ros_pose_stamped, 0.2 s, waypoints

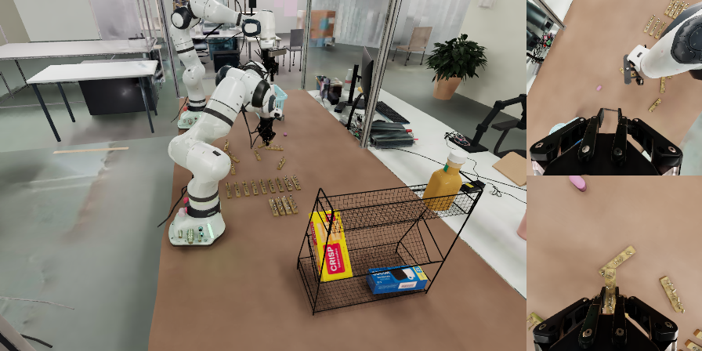R 373 73 63, -1 1 -100, 51 -86 -2, 22. L 432 247 382, 5 -9 -99, -88 -47 0, 34. Camera 41 -1402 865, 17 81 -57, 98 -21 0
right_pose: {position: {x: 0.3727, y: 0.0728, z: 0.0630}, orientation: {x: -0.964, y: -0.267, z: 0.005, w: 0.007}}
right_gripper: {position: 0.0222}
left_pose: {position: {x: 0.4324, y: 0.2473, z: 0.3822}, orientation: {x: 0.857, y: -0.512, z: 0.047, w: 0.026}}
left_gripper: {position: 0.0343}

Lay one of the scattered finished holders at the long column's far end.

right_pose: {position: {x: 0.3902, y: -0.0336, z: 0.0733}, orientation: {x: -0.917, y: -0.398, z: 0.001, w: -0.003}}
right_gripper: {position: 0.0005}
left_pose: {position: {x: 0.3965, y: 0.1921, z: 0.3454}, orientation: {x: 0.866, y: -0.497, z: 0.051, w: 0.026}}
left_gripper: {position: 0.0338}
